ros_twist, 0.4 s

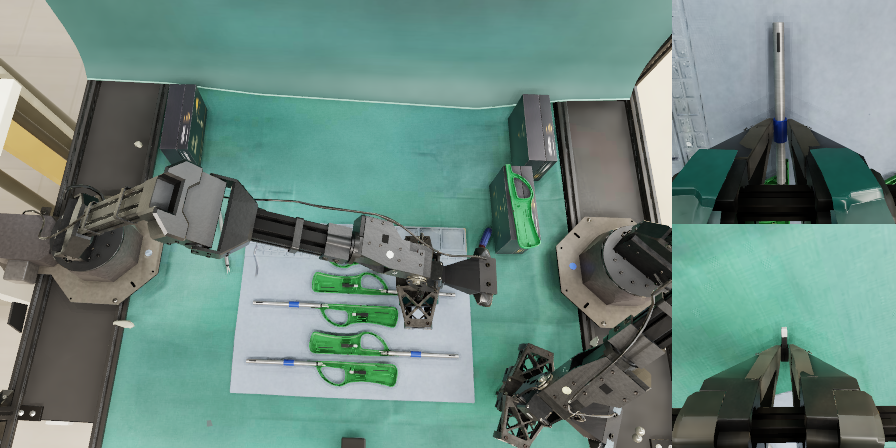R -221 -256 15, 0 1 -100, -94 35 0, 5. L -50 -107 19, 1 -15 -99, -100 0 -1, 9. Camera -236 27 890, 33 2 -94, 5 -100 0

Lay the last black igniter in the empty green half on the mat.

right_twist: {linear: {x: -0.004, y: 0.022, z: 0.097}, angular: {x: 0.05, y: 0.05, z: -0.09}}
right_gripper: {position: 0.000}
left_twist: {linear: {x: 0.000, y: 0.000, z: 0.005}, angular: {x: -0.01, y: 0.01, z: 0.00}}
left_gripper: {position: 0.024}
